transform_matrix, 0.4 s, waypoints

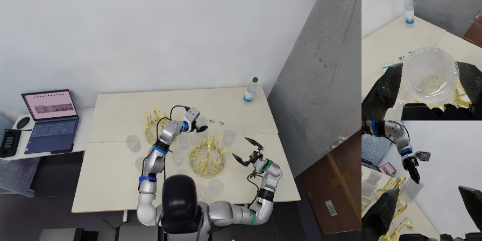R 249 -264 316, 57 78 26, 50 -58 64, 81. L 407 -114 287, 44 -76 -49, -83 -54 10, 70. Camera -129 -6 1128, 55 -1 -83, -6 -100 -3
right matrix: -0.651 0.501 0.570 0.249 0.231 -0.584 0.778 -0.264 0.723 0.638 0.265 0.316; gripper: 0.081
left matrix: 0.336 -0.835 0.436 0.407 -0.363 -0.542 -0.758 -0.114 0.869 0.096 -0.486 0.287; gripper: 0.070

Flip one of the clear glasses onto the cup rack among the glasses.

right matrix: -0.648 0.504 0.571 0.249 0.231 -0.585 0.778 -0.265 0.726 0.636 0.263 0.316; gripper: 0.082
left matrix: 0.328 -0.812 0.482 0.413 -0.368 -0.580 -0.727 -0.112 0.870 0.060 -0.489 0.278; gripper: 0.055
